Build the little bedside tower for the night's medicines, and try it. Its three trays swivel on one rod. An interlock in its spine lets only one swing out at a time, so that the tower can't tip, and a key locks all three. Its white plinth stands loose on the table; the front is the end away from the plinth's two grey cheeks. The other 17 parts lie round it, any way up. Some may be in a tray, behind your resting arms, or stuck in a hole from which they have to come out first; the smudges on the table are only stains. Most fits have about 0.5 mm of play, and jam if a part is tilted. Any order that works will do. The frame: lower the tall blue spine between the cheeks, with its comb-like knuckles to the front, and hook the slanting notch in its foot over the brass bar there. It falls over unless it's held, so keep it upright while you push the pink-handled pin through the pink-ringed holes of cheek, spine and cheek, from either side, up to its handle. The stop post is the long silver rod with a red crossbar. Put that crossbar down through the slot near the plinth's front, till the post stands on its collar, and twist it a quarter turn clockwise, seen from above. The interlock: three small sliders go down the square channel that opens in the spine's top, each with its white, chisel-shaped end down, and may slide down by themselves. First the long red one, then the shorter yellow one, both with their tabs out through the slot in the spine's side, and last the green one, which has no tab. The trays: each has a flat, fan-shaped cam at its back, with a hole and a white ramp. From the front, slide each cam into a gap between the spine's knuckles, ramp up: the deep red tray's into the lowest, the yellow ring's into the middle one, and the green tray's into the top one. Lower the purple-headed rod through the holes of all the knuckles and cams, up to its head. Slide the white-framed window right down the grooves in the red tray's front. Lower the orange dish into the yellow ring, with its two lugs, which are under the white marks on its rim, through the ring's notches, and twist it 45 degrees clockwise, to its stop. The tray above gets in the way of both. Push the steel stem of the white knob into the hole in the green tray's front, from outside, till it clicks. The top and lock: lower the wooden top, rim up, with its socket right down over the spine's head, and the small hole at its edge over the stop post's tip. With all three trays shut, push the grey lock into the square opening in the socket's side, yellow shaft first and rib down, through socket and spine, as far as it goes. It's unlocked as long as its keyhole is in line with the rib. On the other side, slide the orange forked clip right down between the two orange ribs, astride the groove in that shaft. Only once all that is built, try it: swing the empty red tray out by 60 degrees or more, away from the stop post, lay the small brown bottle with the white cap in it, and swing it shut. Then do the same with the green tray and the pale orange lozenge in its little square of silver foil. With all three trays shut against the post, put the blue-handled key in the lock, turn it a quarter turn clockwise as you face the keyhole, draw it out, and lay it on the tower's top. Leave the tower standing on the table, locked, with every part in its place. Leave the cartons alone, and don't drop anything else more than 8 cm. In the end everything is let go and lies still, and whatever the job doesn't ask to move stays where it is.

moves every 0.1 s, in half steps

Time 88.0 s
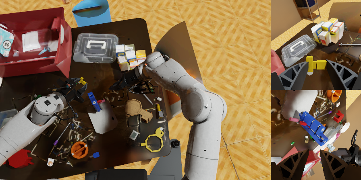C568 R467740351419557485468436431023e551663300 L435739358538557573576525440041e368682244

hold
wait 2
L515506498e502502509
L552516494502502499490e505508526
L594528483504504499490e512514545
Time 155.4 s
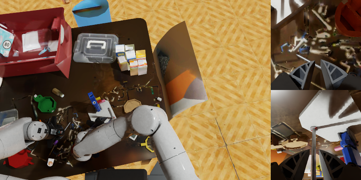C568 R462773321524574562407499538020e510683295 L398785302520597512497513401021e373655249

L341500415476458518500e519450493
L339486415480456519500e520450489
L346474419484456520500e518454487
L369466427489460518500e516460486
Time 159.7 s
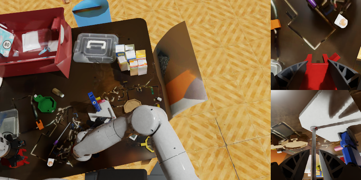C568 R462773321524574562407499537020e510683295 L357775278500600500538500407048e380640246

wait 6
L518504516502498494490e494508498
L571508551503492476490e481528495
L633502596507486454490e468552489
L676478627509484438490e461568485
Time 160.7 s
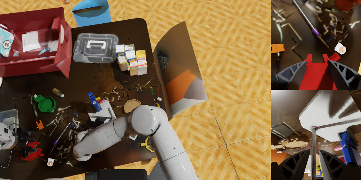C568 R462773321524574562407499537020e510683295 L377775290523597502544491410048e376646244

L685446632511486430490e463574485
L657426613514490437490e471566485
L598438573510496459490e482544491
L539472532505498483490e493520496
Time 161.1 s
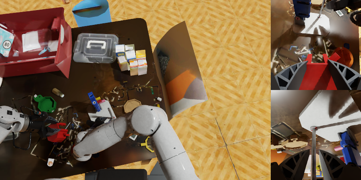C568 R462773321524574562407499537020e510683295 L404763308556582510543481412048e371656242

L506496508
hold
hold
hold
L522496510501500490490e494520500
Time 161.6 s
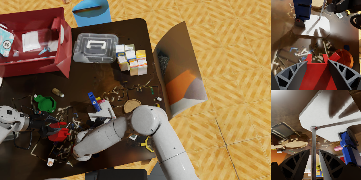C568 R462773321524574562407499537020e510683295 L405763309558581510543480412048e371659241

L568484525504496466490e485558496
L593472533505492447490e479588488
L570474526504492455490e485578485
L528490512502496480490e494538492
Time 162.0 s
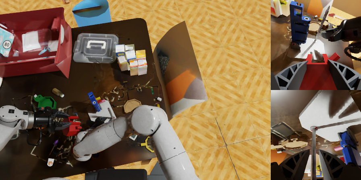C568 R462773321524574562407499537020e510683295 L419758315577562515540471413048e368670240

L506498502
hold
hold
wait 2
R493492504502490501500e507496504
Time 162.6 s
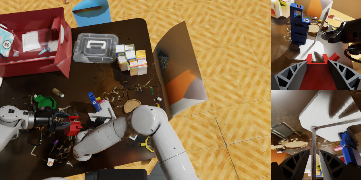C568 R461772322524574563407499536020e510683295 L419757315578561515540471413048e368671240

R468472510510468503500e516484509
R439444510517442507500e527470514
R419424492521426508500e537462515
R417416470523424508500e540460513
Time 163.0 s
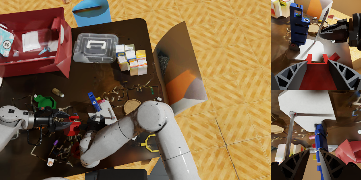C568 R447760322489565575401493492020e515678297 L419757315578561515540471413048e368671240

R430424455520434510500e535464510
R459448461511458505500e525476507
R485478481504482501500e512490503
R497494497
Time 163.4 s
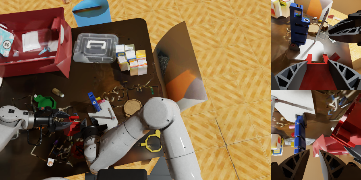C568 R440751316468559574406491467020e519673299 L419757315578561515540471413048e368671240

hold
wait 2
R495496503504496501500e504498501
R482486513510484503500e510494503
R467476520518468503500e521488506
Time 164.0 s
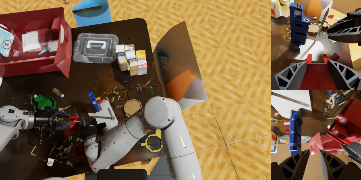C568 R436749317460554574410491457020e521672299 L419757315578561515540471413048e368671240

R460470522526454503500e531484507
R460474509530444498500e540480507
R468482495529436492500e544476506
R484498477529432485500e548474505
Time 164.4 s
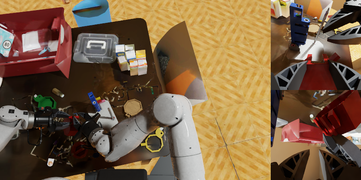C568 R427744317430541558438506421020e529668300 L419757315578561515540471413048e368671240

R505516466527436479500e549476503
R525536455522440473500e548478501
R539544457516446471500e544478500
R550548464512456472500e538480498
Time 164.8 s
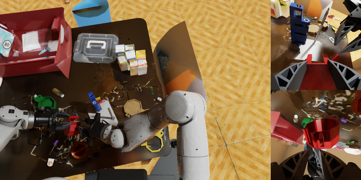C568 R432751307418549530481527406020e537664300 L419757315578561515540471413048e368671240

R546538476510468478500e530486498
R532526484506482487500e517492499
R514510496501494496500e506498500
R502502499
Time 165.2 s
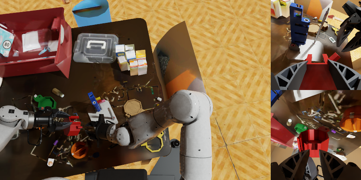C568 R437756304419554523494531405020e541662300 L419757315578561515540471413048e368671240

hold
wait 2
R493504504500500500504
R486508506
R482510503
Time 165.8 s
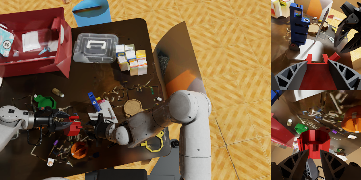C568 R435756305419554523494531405023e540663300 L419757315578561515540471413048e368671240

R483510501
R489506501
R489506501
R487506501
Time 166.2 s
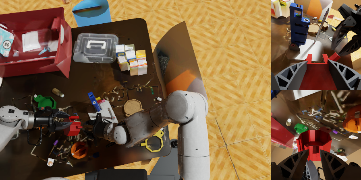C568 R433758306419554523494531405023e538665301 L419757315578561515540471413048e368671240

R487508501
R489508501
R489506501
R490506499
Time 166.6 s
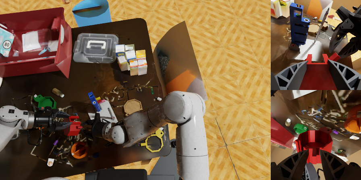C568 R431759306419554523494531405023e536666301 L419757315578561515540471413048e368671240

R492504500
R492504500
R492504500
R492506500
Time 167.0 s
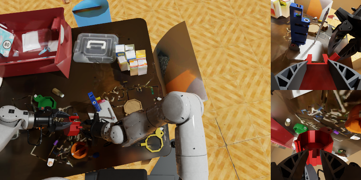C568 R430760307419554523495531405023e535667301 L419757315578561515540471413048e368671240

R492506500
R491506502
R492504500
R492504500
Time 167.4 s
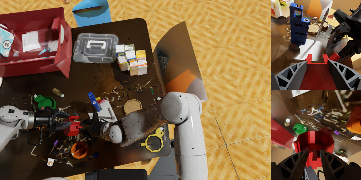C568 R429760307419554523495531405023e534668301 L419757315578561515540471413048e368671240

R492504500
R492504500
R494504498500500500477
R496502499500500500477
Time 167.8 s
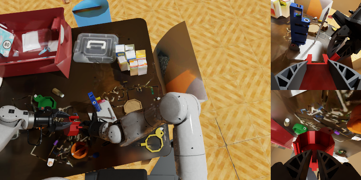C568 R428761307419554523495531405009e533669301 L419757315578561515540471413048e368671240

R498502499500500500490
R498500499501500498493
R498500499500500500493
R498500499500500500493
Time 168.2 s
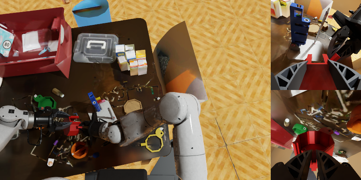C568 R428761307419554523495532405008e533668301 L419758315578561515540471413048e368671240

hold
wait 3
L500500500500500500514
L500500500500500500509
L500500500500500500508
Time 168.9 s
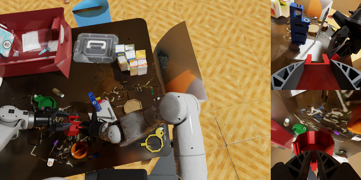C568 R428761307419554523495532405008e533669301 L419757315578561515540471413057e368670240

hold
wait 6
L485488496e504476507
L451462488e512436516
L434452492e517426515
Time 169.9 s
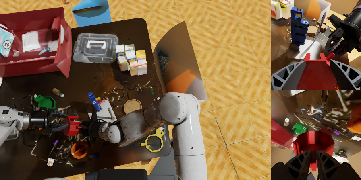C568 R427761307419554522495532405008e533669301 L414753313579560515539470413057e369665241

L454474500e510458509
L485494500
hold
hold
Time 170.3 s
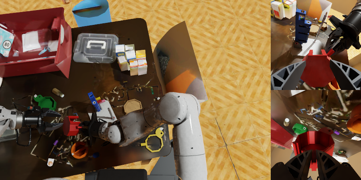C568 R427761307419554522495532405008e533669301 L410751313578561515540471413057e370660242

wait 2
R499502498498502501493e500504500
R494502490491506504493e503514503
R485500479479510507493e509526505
R478498469470514510493e517540507
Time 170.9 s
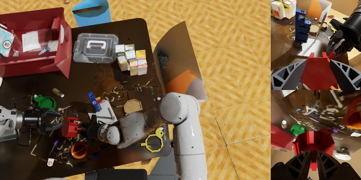C568 R426762304419554522488522403008e534673302 L410751313578561515540471413057e370660242

R474496461461518514493e521554506
R471494456449524517493e526568503
R469492454441528518493e529578500
R469488454432530518493e533588495
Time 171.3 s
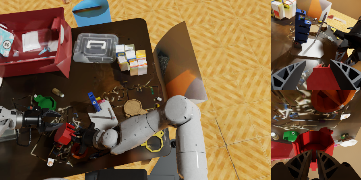C568 R420761296416552517470482406008e540687302 L410751313578561515540471413057e370660242

R473484457428532521493e537594486
R477478464421534521493e542602477
R483480472417534522493e545604467
R492478483412538523493e546604455
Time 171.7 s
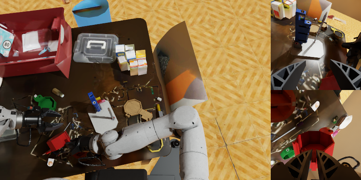C568 R416758288412548508457430443008e548707296 L410751313578561515540471413057e370660242

R502482494409538522493e547604443
R511484505409538522493e549600431
R524490517409540522493e550592421
R537498525410540522493e552584413
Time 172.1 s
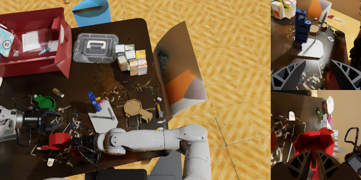C568 R419756289408538504463408513008e557727282 L410751313578561515540471413057e370660242

R548508530412540523493e552572405
R560518536417540522493e551562400
R572528539421540521493e550548398
R580536539426540519493e548536397
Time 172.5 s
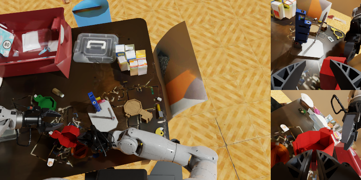C568 R431761295405528511488431571008e568739262 L410751313578561515540471413057e370660242

R587542537431540518493e545526399
R591544532437538517493e544514404
R594548527444536515493e542504412
R594548520451534513493e538496417
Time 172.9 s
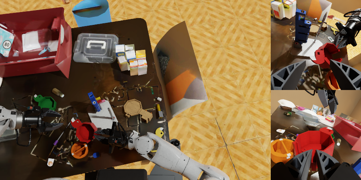C568 R450770301406524524516470594008e576742243 L410751313578561515540471413057e370660242

R589546515458532509493e533492426
R580540510464528509493e528488437
R571534508471524506493e524488451
R559528506478518504493e519488462
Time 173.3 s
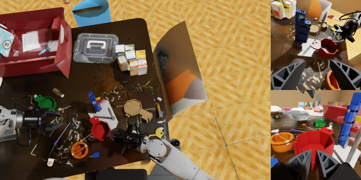C568 R465778302410526535535496594008e581740231 L410751313578561515540471413057e370660242

R543520504484512504493e514490473
R527510501491508502493e509494484
R512506501e504496493
hold
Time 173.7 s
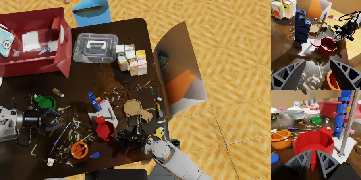C568 R470781303412528537539501592008e583739228 L410751313578561515540471413057e370660242

hold
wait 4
R498498506
R499498510502498501493
R497498512
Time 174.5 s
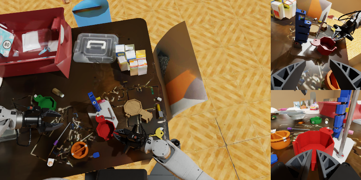C568 R470780304411527537539501592008e583739229 L410751313578561515540471413057e370660242

R495500511
R493500510
R493500509
R495500505
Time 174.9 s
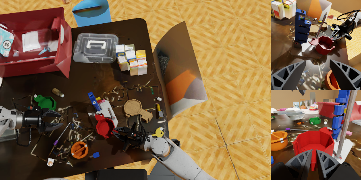C568 R469780306411527538539500592008e581740230 L410751313578561515540471413057e370660242

R495500505
R495502505
R495500503
R495502503
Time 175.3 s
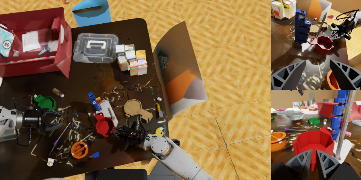C568 R468780308411527538539500592008e581740231 L410751313578561515540471413057e370660242

R495502503
R493502504
R493500504
R496500501
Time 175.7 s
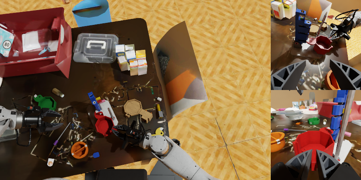C568 R468780309411527538539500592008e580741232 L410751313578561515540471413057e370660242

R496500501
R495502505
R492502506
R493502504
